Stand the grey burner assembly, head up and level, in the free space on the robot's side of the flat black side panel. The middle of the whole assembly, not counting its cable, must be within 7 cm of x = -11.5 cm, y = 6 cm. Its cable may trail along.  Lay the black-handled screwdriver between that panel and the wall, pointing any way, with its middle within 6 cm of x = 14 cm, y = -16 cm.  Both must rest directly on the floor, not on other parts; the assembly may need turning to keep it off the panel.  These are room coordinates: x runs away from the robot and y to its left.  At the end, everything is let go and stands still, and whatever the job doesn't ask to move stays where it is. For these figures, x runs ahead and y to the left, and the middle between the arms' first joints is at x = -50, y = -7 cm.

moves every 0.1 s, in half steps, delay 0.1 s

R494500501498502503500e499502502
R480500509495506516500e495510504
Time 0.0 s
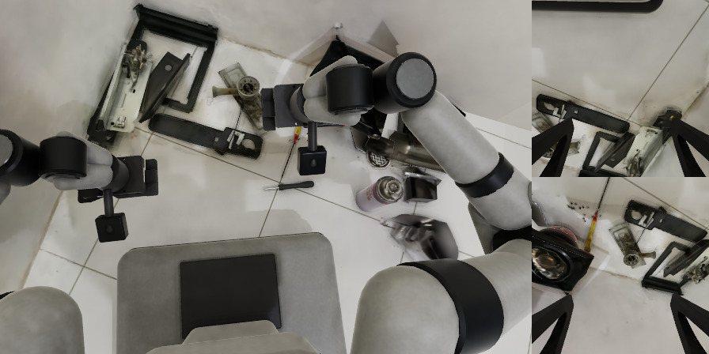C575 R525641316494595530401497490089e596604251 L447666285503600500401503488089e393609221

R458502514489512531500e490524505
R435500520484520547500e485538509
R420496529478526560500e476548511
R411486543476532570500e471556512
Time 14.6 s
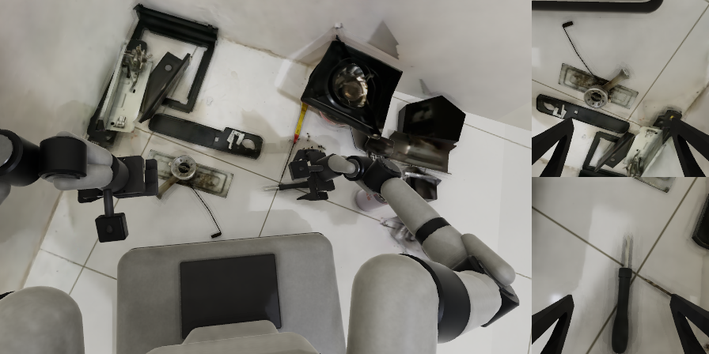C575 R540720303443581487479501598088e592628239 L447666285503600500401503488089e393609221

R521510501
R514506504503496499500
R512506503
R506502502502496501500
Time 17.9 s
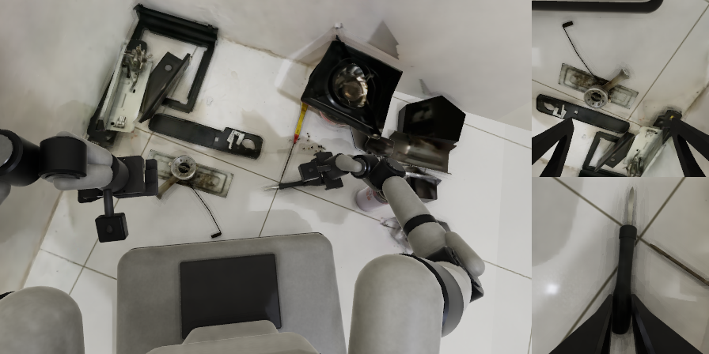C575 R546728305445582485474500596017e586633242 L447666285503600500401503488089e393609221

R488432530
R487438532
R490448534
R496474514
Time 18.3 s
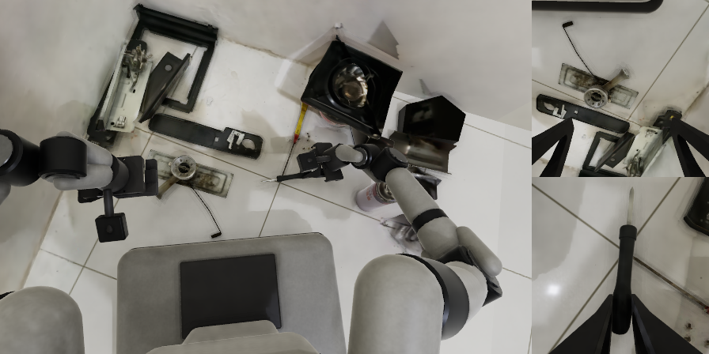C575 R544718311445582486475500597017e589629243 L447666285503600500401503488089e393609221

R497492501
hold
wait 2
R493498503497506501490
R488496507497512501490
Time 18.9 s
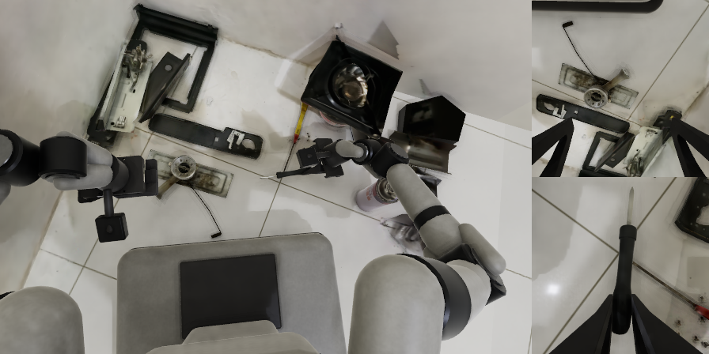C575 R543717311445582485476501597017e589628243 L447666285503600500401503488089e393609221

R473492516500520500490
R463492521502528501490
R455492521502534501490
R456498517499538502490
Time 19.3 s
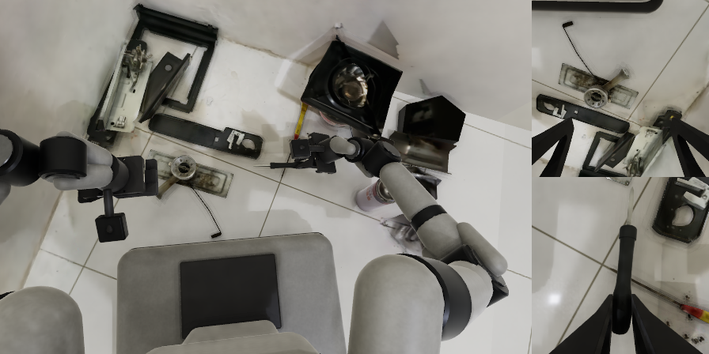C575 R537715316444583497495500600017e589628242 L447666285503600500401503488089e393609221

R454496516499536502490
R454494520500536500490
R447492523501536503490
R445492522501536503490
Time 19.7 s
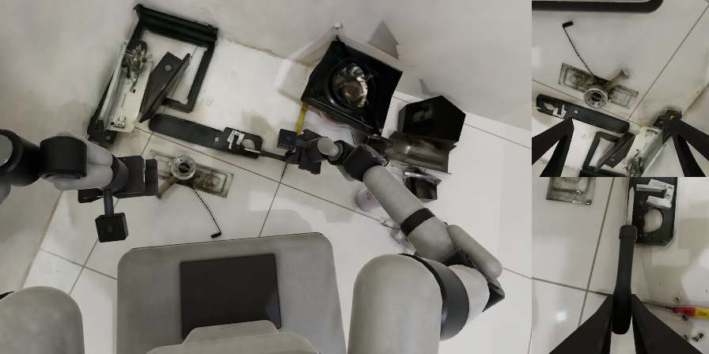C575 R530714321446583512522501597017e588631241 L447666285503600500401503488089e393609221

R448494521501536503490
R444492521501536503490
R444492524500538504490
R445490526501538503490
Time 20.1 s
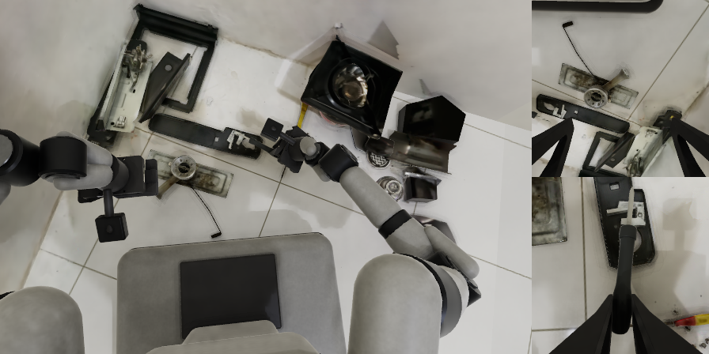C575 R521714324451583525547501588017e581638241 L447666285503600500401503488089e393609221

R454494542502538504490
R462496556502538504490
R476504568501536503490
R484512573501532503490
